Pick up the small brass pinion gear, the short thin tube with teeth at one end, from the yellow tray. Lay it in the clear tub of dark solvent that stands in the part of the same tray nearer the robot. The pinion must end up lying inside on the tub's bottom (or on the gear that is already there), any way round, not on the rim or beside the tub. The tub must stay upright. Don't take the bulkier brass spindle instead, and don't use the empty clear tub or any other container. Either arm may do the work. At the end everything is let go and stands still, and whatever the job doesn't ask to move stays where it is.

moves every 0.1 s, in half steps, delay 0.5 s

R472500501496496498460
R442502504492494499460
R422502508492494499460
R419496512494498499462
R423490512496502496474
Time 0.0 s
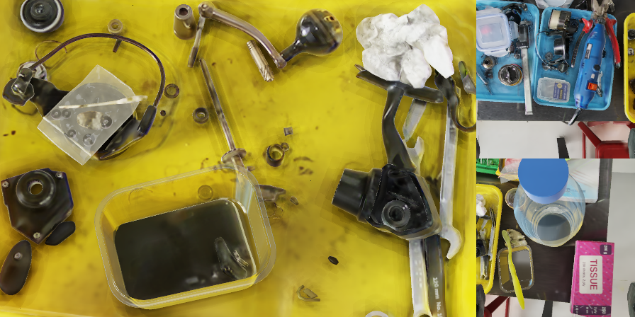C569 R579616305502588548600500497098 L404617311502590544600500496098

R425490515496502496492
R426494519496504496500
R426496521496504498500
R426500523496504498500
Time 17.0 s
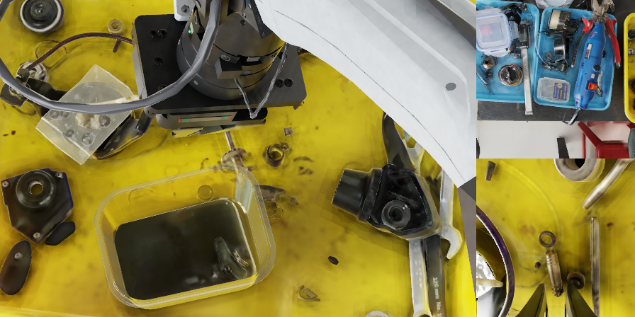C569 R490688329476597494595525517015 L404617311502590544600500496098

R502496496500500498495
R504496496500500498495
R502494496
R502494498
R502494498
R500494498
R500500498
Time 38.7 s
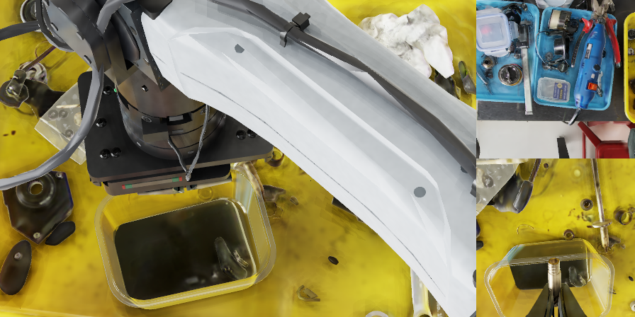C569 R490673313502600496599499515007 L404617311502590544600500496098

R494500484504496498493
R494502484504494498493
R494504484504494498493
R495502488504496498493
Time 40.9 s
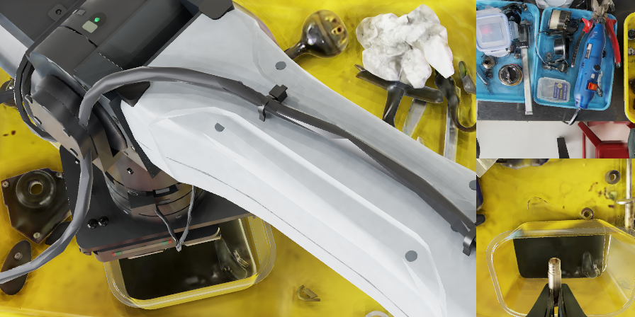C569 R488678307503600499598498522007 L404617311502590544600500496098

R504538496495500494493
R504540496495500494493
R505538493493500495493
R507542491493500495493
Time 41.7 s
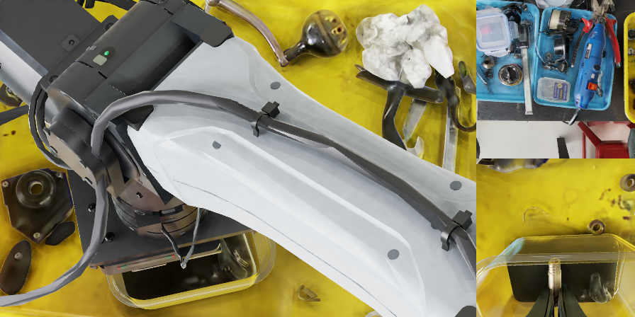C569 R488683307501600500598499522007 L404617311502590544600500496098

R505536493493500493493
R505536493493500493493
R507536493493500493493
R505532493493500495493
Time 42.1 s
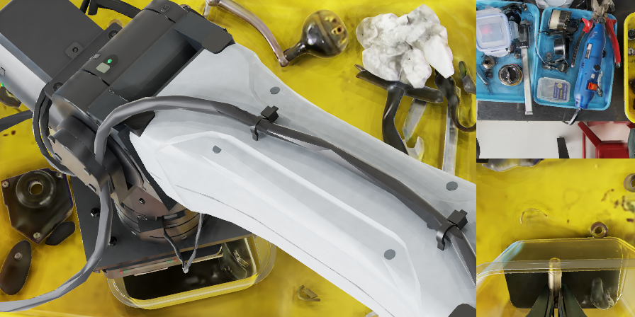C569 R488685307501600501598499522007 L404617311502590544600500496098

R503522494496500496493
R502510496
hold
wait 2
R500502500500500500514
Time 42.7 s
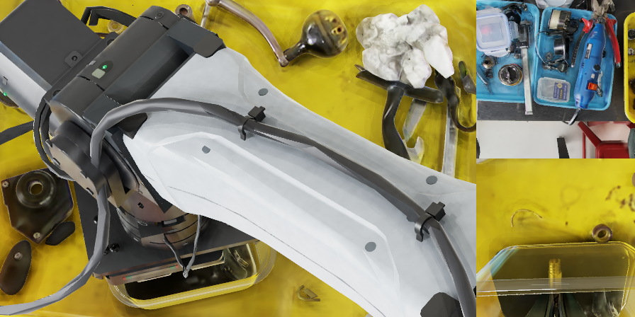C569 R489689306504600498598497522007 L404617311502590544600500496098

R500500500500500500513
R500500500500500500510
hold
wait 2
R500472500
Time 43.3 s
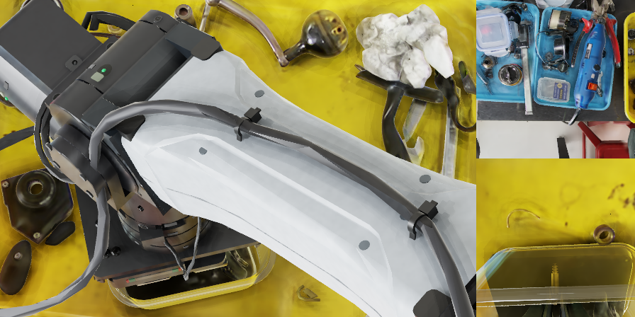C569 R489689306504600498597497522019 L404617311502590544600500496098

R500444500
R494402505
R481364516507500509500
R481368516509500511500
R487384511511500513500
R491416509511500513500
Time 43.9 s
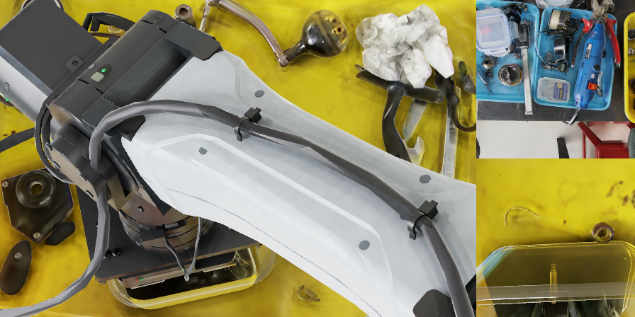C569 R491688304507600495597494522019 L404617311502590544600500496098

R491434509511500513500
R489442509511500513500
R491442509511500513500
R491442509511500513500
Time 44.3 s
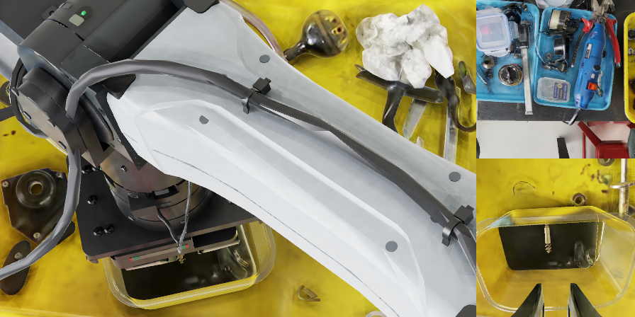C569 R490675305509599493597492522019 L404617311502590544600500496098

R491442509511500513500
R491450509509500511500
R494470505505500508500
R498492502
R502504500
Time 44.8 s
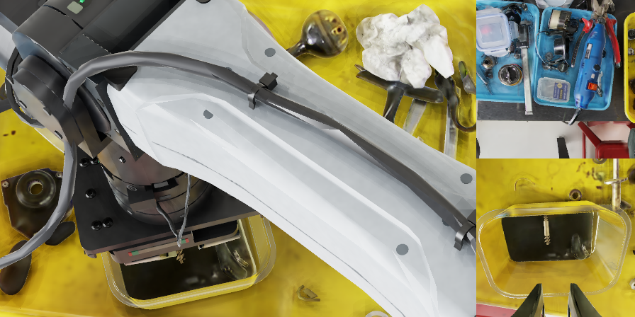C569 R490673305508599494597493522019 L404617311502590544600500496098

R502506500
R500506500
R500506500
R500506500
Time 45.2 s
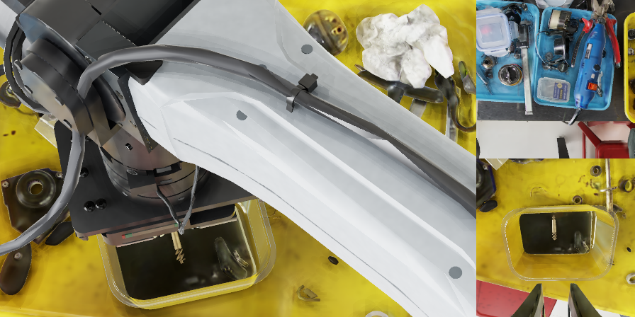C569 R489666306503600499598497522019 L404617311502590544600500496098

R500506500
R500506502
R502506502
R502506502
R500506500
R500506500
R500504500
R500506500
R500504500
R500504500
R500504500
R507506527500506498486
R511506555500510498486
R518514579500512500495
R527520590500514500500
R526520580500512498500
R518540563500512498500
R515554549500510500500
